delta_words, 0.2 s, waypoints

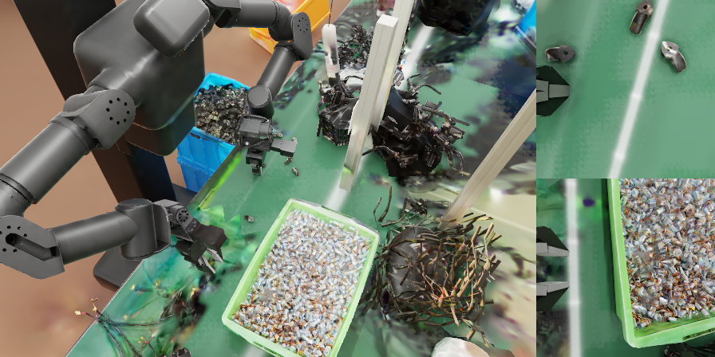R -145 1001 482, 39 90 -18, -50 5 -87, 29. L -37 1117 885, 0 100 -1, -23 -1 -97, 0. Camera 1133, 0 79 61, 100 0 0

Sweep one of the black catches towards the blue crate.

R near 1 tipaway 0 close 1 L down 3 tipnear 1 open 1
